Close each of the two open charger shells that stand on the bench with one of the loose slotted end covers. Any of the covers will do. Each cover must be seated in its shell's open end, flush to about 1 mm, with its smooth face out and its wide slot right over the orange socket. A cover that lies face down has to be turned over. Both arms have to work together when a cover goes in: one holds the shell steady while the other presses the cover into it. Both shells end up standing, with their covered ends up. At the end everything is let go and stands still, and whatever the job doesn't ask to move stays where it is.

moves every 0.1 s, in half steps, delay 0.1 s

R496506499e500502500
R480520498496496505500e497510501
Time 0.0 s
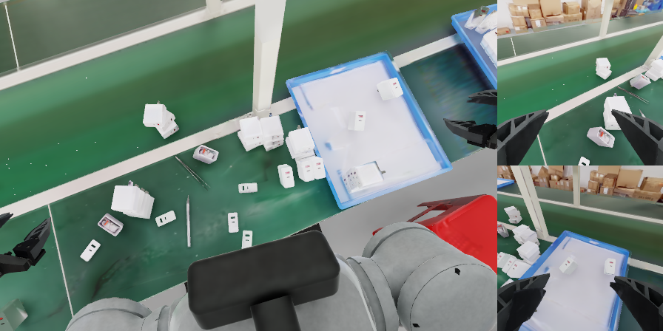C572 R614642325444559558573501569079e620624219 L393645267511560579599497488079e435637162

R458540495493492510500e494520505
R435558492488488513500e489530507
R411568489486484517500e484538510
R389572486485480520500e481544513
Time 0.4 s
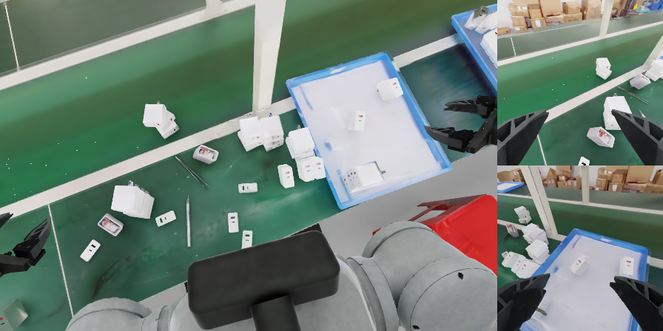C572 R602652323435557549566512574079e618629220 L393645267511560579599497488079e435637162

R369574482484476524500e478550516
R350566478483472526500e474554521
R338556470483468526500e471556524
R327542464488464525500e468554528
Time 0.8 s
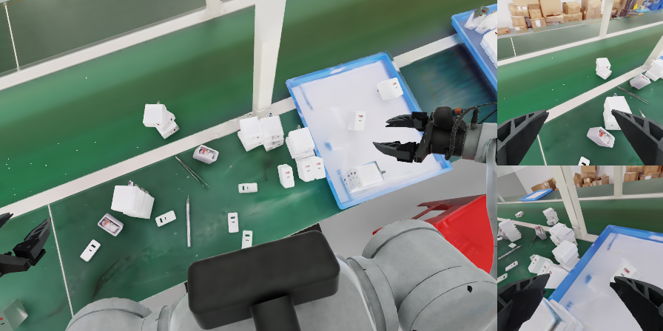C572 R573667318418550528548532582079e613639224 L393645267511560579599497488079e435637162

R325528457490464526500e467552532
R327512450490462524500e466550535
R335500444493460523500e465546537
R347488439495460522500e466542540
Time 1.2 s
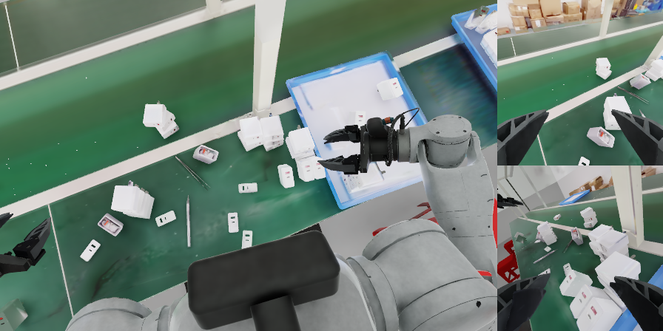C572 R539671309407536501518544588079e607648230 L393645267511560579599497488079e435637162

R366482439496464518500e468536536
R388476442497468516500e471528533
R411476449498472512500e476522528
R437482461499480508500e483516522
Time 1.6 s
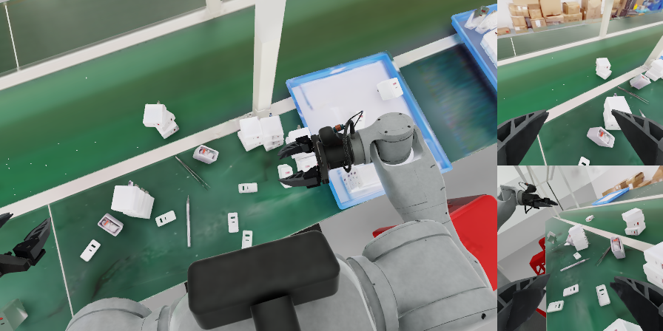C572 R516668297406526479493547588079e601654236 L393645267511560579599497488079e435637162

R464488476500488506500e488510511
R485494489e494504505
R495498496
hold
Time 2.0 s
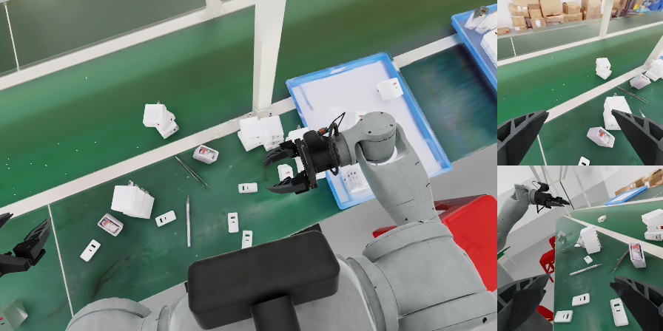C572 R511666294406523474488547587079e599656238 L393645267511560579599497488079e435637162

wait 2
R494502500e497502503
R479510500501498498500e489508507
R460522500501496496500e481514515
R440532496499494496500e469520524
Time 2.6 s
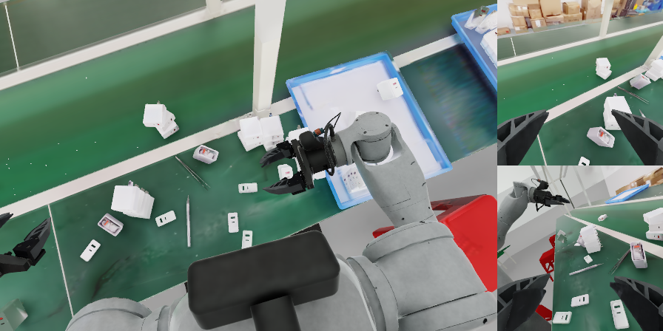C572 R507668294407525473487547587079e597657240 L393645267511560579599497488079e435637162

R423540492500492494500e461524532
R406542487503490490500e452526539
R393542479506486489500e446526546
R386542470511482487500e439524554
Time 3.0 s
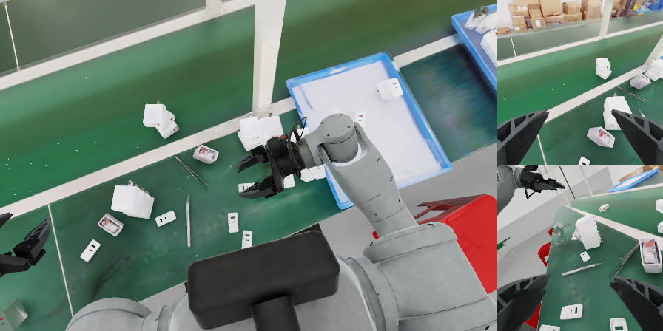C572 R489678291411533467485546588079e588662248 L393645267511560579599497488079e435637162

R381542465516478484500e433520559
R381540458520476483500e430514562
R386538456526476483500e430508562
R397536455531476482500e433500560
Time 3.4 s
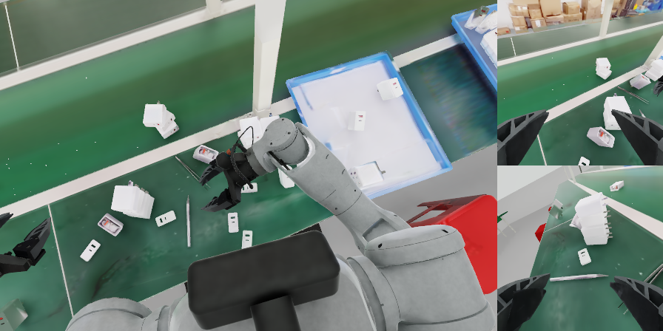C572 R466688284422549461477535591079e575665259 L393645267511560579599497488079e435637162

R410534459535476482500e435494559
R424532463536476484500e438490556
R436528471538478487500e444488550
R450526480535482488500e451486541
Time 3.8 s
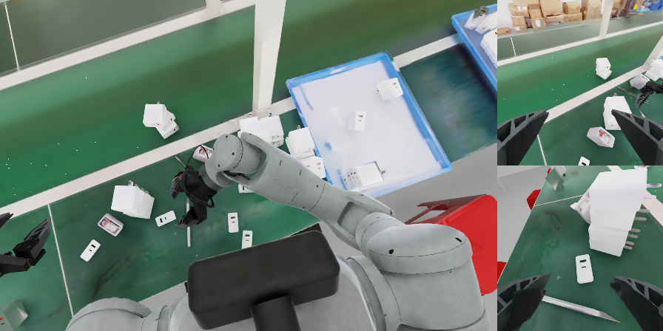C572 R450696277435568465465514593079e563664269 L393645267511560579599497488079e435637162

R461520485530484491500e460486534
R473516492523488493500e471488524
R484508497514494496500e483492515
R494504498e494496506
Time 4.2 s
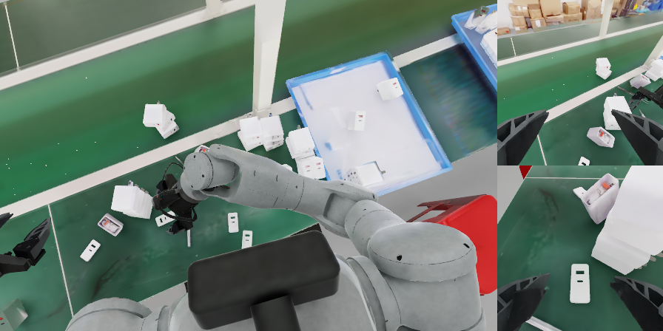C572 R444699274441576472458501591079e557662275 L393645267511560579599497488079e435637162

hold
hold
hold
hold
R500506500500500500460 L500500500500500500471
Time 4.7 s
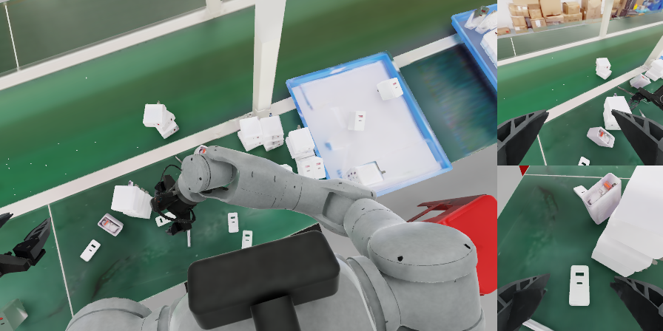C572 R444699274442576473458500591079e556662275 L393645267511560579599497488079e435637162

R500510500500500500460 L500500500500500500471
R501510498500500500472 L500500500500500500484
R501510496500500500491
R503510497 Le499484489
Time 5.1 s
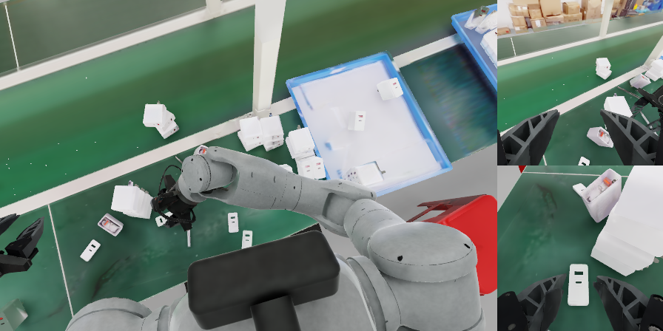C572 R444700275441576473458500591038e556662275 L393645267511560579599497488051e435636161

R503510497 Le499482489
R503510499
R503508499
R503508499
